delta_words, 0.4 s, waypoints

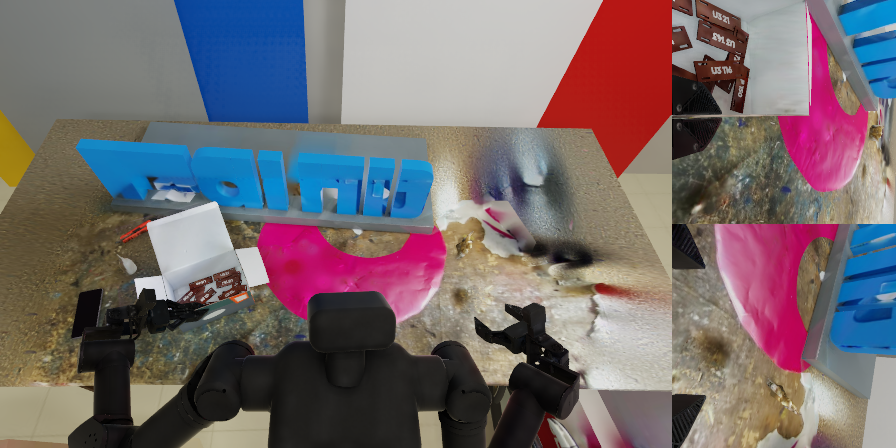R 473 1098 421, -31 59 75, 93 1 38, 103. L -389 1159 440, 78 53 34, 40 0 -92, 2. Camera 1258, 2 83 55, 100 -2 0

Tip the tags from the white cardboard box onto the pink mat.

L right 4 up 7 near 1 tipaway 0 close 2
